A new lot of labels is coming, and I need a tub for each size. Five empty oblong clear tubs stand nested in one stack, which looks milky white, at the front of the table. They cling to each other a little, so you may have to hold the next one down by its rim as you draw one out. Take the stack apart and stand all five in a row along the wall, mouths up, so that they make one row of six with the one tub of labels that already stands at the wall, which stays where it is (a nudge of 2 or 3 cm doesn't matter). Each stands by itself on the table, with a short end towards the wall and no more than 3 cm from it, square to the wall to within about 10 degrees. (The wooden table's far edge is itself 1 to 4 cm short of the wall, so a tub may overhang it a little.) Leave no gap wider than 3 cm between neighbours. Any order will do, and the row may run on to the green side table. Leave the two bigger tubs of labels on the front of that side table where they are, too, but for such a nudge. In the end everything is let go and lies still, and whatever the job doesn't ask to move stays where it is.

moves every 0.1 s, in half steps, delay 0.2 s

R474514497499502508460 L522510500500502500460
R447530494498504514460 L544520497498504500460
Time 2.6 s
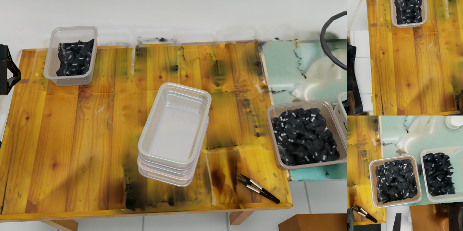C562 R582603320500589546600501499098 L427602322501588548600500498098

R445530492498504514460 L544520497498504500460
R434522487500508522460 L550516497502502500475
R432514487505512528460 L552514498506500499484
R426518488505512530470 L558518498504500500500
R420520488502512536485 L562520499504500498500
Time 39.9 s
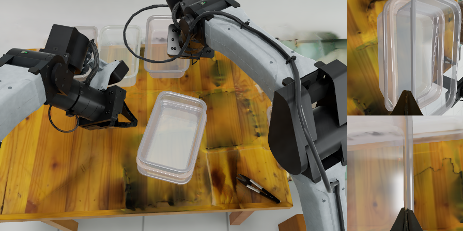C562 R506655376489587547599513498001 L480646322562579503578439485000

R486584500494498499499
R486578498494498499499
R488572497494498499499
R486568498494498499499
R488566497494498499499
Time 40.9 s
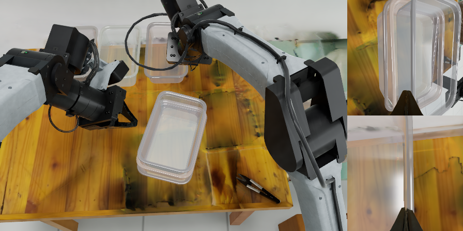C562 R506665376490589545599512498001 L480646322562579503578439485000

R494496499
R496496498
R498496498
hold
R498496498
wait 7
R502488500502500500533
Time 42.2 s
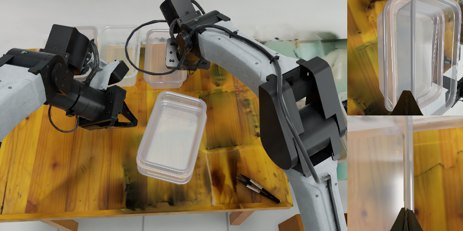C562 R505667376489589544599513499001 L480646322562579503578439485000

R504478500502500500533
R508438499500500500522
R514398499
R517364474500506502500
R524356443498510502500
R530386408494514501500
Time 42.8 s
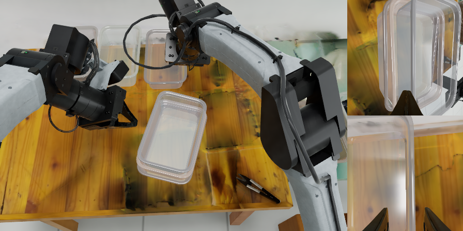C562 R504658377488588546599514499033 L480646322562579503578439485000

R523400397496516500500
R520426391496518500500
R521454419496516498500
R524472425496518498500
R528478423498520498500
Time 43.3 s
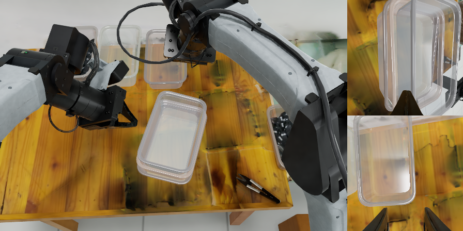C562 R505643361488590543598516493033 L480646322562579503578439485000

R528476406498522498500
R520464427504518500500
R519460432506518501500
R524470427504520500500
R527480413502520500500
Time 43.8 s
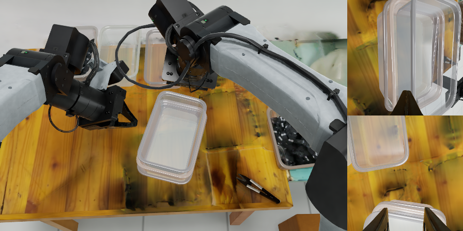C562 R505642346491591540598516486033 L480646322562579503578439485000

R523476431504518500500
R523476431504518500500
R527482433504518500500
R530490422502516498500
R529488429504516498500
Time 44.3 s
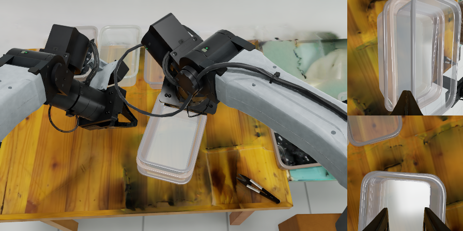C562 R506642331492592539596517479033 L480646322562579503578439485000

R528486445506514497500
R530490457506512495500
R532492464506510495500
R529492471506508495500
R527490475506508495500
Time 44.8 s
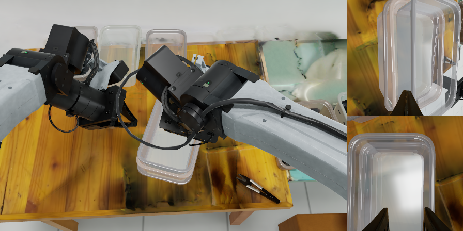C562 R506643320493592538596517476033 L480646322562579503578439485000

R526488479506508497500
R526488479506506495500
R528488479506506495500
R526488481506506495500
R527488487506506495500
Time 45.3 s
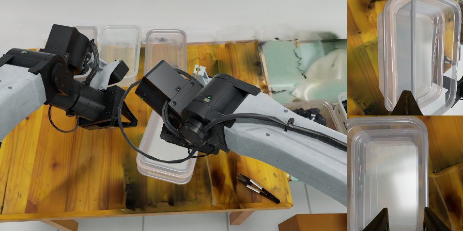C562 R506644316493592538595517475033 L480646322562579503578439485000

R527488491506506495500
R528486495506506495500
R528486495506504495500
R526486495506504495500
R526486495506504495500
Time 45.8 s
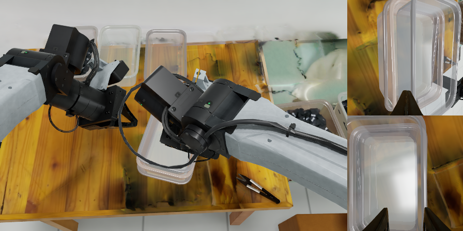C562 R506644315494592538595517474033 L480646322562579503578439485000

R522488498506504495500
R516494498
R510500497
R506504497
R502504498
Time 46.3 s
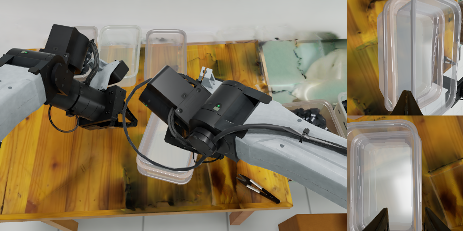C562 R509642315495591542595517473033 L480646322562579503578439485000

hold
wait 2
R496518498 L498518498
R493534495 L498534498
R491546495 L500550496
R484544502 L504554498
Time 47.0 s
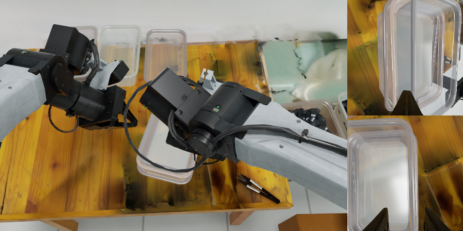C562 R510644313498592540595514473033 L479648321562579502578439486000

R479528512505500508500 L505538506
R477524514505500508500 L513526509506500499500
R477524514505500508500 L517518508506498499500
R479528512505500506500 L520520502
R479526512 L518518500
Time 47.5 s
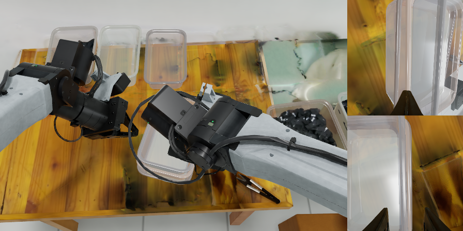C562 R510650312498592539595514473033 L480655320562579502578439487000

R481518512 L516512502
R483514514 L516510502
R485514512 L518510500
R487514511 L518510498
R487514509 L512508503506500501500
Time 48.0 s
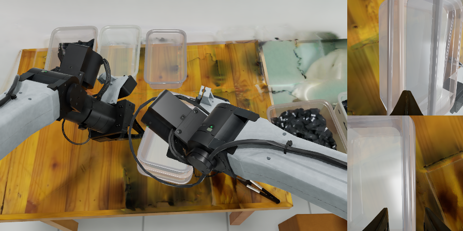C562 R509652312496591541595516474033 L483656319562578501578438488000

R489514509 L505506506506500503500
R491512509 L501506506506498503500
R492506505 L501506506506500503500
R496502504 L501506506506500503500
L500506504506500503500
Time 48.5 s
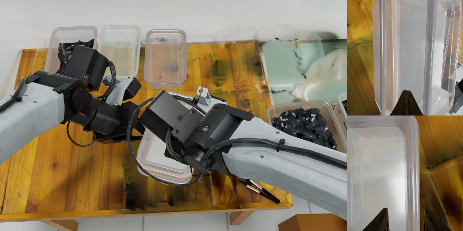C562 R508653313496591541595516474033 L485656319562578501578438488000

L500504502
hold
L498498504
L498496502
L498496500
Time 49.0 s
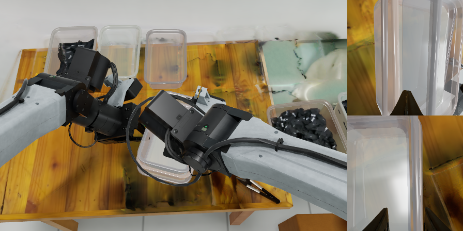C562 R508653313496591541595517474033 L485658319562579502578439487000

hold
hold
hold
hold
hold
hold
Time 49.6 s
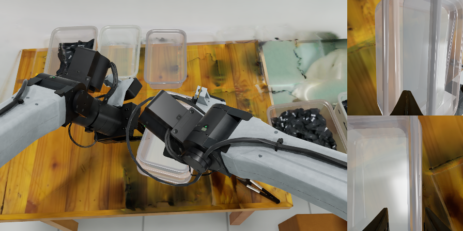C562 R508653313496591541595517474033 L485658320561579503579440486000

hold
R502500500498500500466
R502500500498500500467
R500500498498500500487
R494498499
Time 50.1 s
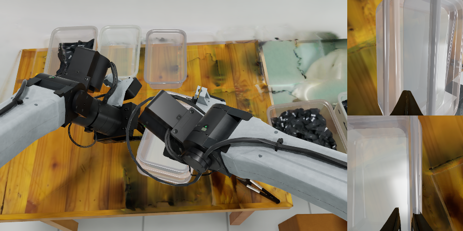C562 R508654313496591541595516473002 L484657320560580504579441486000

R496498498
R496498500
R494486503
R490474505
R491462507
R493452509
R495444507
R495436509505498506499
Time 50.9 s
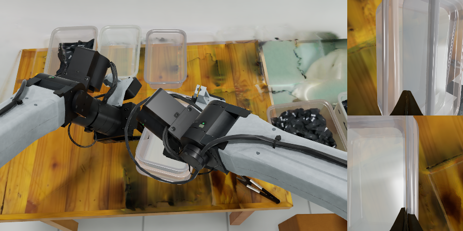C562 R508652313499592539595513473002 L485657319562579504578439486000

R497438506505498506499
R500442504505500506499
R500452504505500508499
R502462502503500506499
R504468502
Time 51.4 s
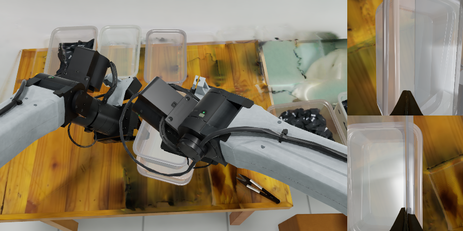C562 R507646314498592540595514474002 L485657320561579504578440486000

R504468502503500506499
R504468502503500506499
R504470502503500506499
R502472502505498506499
R502476500505498506499
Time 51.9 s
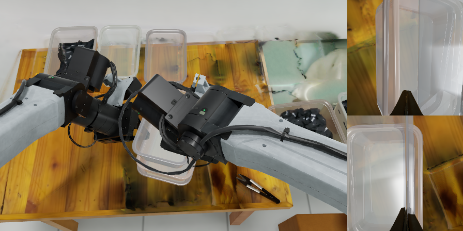C562 R508645314498592539595514473002 L485657320561579504578440486000

R500486500
R500496500
hold
hold
hold
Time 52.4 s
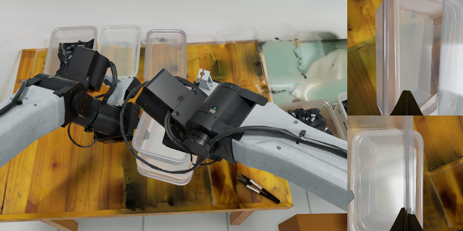C562 R508642314495591541595517474002 L485657320561579504578440486000

R511500529500498498499 L490500505498500498500
R524496556500496498499 L481498508
R522496552 L481496508
R522502556502490496499 L479494512500504496500
R520510558499484494499 L479492514502506496500
R522510574501482494499 L480490516501506494500
R513510565502486498499 L486490516502504496500
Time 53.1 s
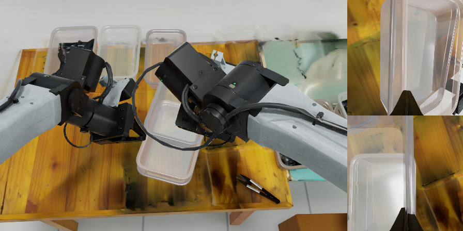C562 R515639323495591542596516475002 L482657319562579502578439488000

R507512566504484498499 L485490514502504496500
R509514569504480498499 L483490514502506496500
R517514587506480497499 L480490516502504496500
R512514571504484500499 L484492516502504496500
R507516570506482499499 L491494511
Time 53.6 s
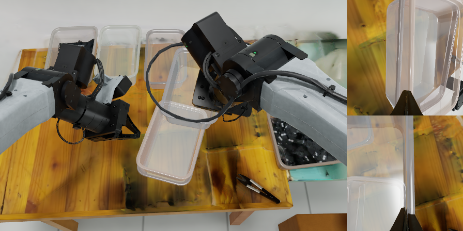C562 R523639335495591542597514481002 L479656321563578501577438487000

R508518574506480499499 L497494508
R518520589506480499499 L497494508
R512520573506486501499 L497494510
R510526573506484501499 L497494510
R508532574506482501499 L497496510
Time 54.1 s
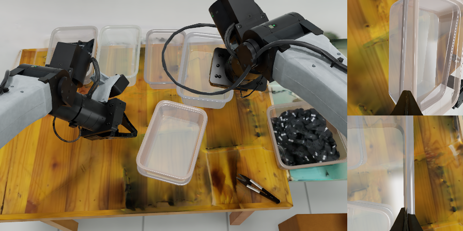C562 R530640348494590543598512487002 L478656321563577500577437487000

R516538591506482501499 L499498506
R510534573506486501499
R505544570506486501499
R500552570508486503499
R501564584508486503499
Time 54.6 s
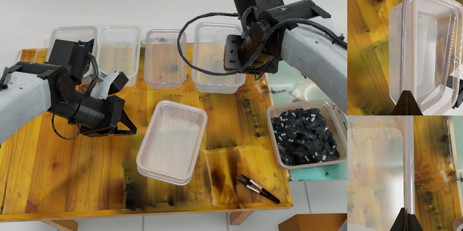C562 R536644358493590543599510494002 L478655322564577500576436485000

R502554570506492503499
R493558563506494503499
R482556556509494505499
R478560559509494505499
R482564554507496505499
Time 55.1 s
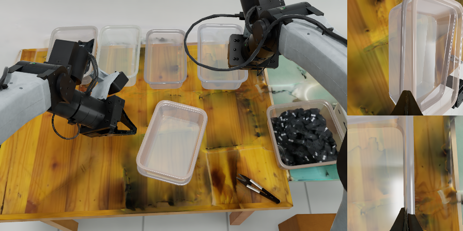C562 R538653366492590543599510498002 L478655322564577500576436485000

R485552546505498506499
R486542540507498505499
R484536536507498505499
R483538532506498503499
R485542528504498504499
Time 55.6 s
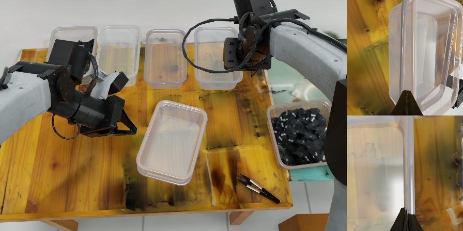C562 R538660371491590544599510499002 L478655322564577500576436485000

R485542526
R484542524
R484544522
R486542520
R486538516
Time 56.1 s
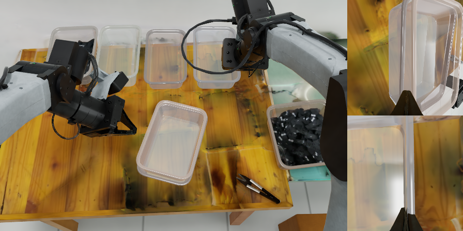C562 R537663373491589545599511499002 L478655322564577500576436485000

R487534513
R487532511
R487534511
R487534511
R489530507
